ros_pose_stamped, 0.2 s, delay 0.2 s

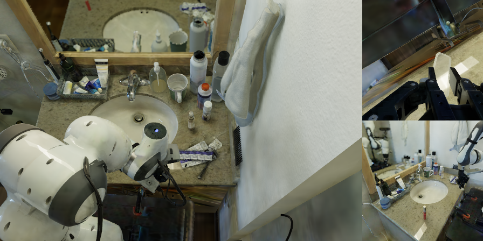R 256 -150 58, -15 9 -98, 52 85 0, 23. Camera -65 -288 1186, 46 4 -89, 7 -100 -1
pose: {position: {x: 0.2562, y: -0.1504, z: 0.0581}, orientation: {x: -0.271, y: -0.959, z: -0.024, w: 0.083}}
gripper: {position: 0.0233}

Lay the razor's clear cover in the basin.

pose: {position: {x: 0.3179, y: -0.1200, z: 0.0496}, orientation: {x: -0.280, y: -0.957, z: -0.019, w: 0.067}}
gripper: {position: 0.0002}
